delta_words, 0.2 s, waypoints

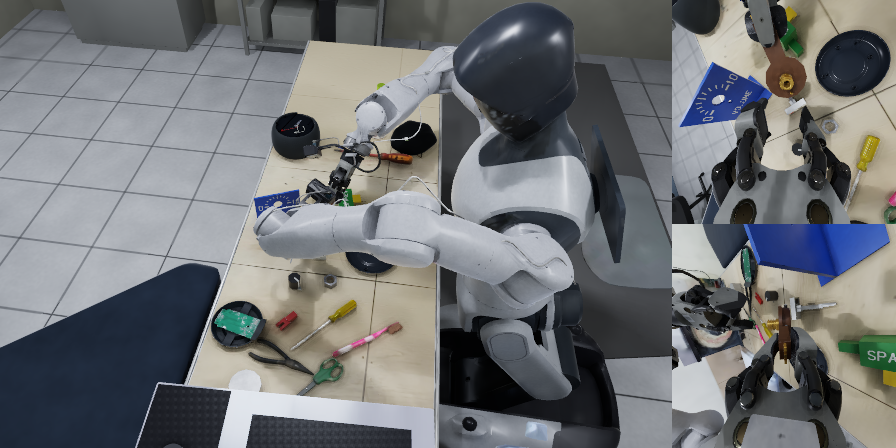R -12 980 927, -48 65 -59, 16 72 67, 15. L -54 974 820, 23 71 66, 79 26 -55, 41. Camera 1122, 1 76 65, 100 -1 0

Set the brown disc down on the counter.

R left 2 up 3 near 9 tipaway 1 cw 1 tipright 1 close 15 L right 1 tipaway 0 open 1
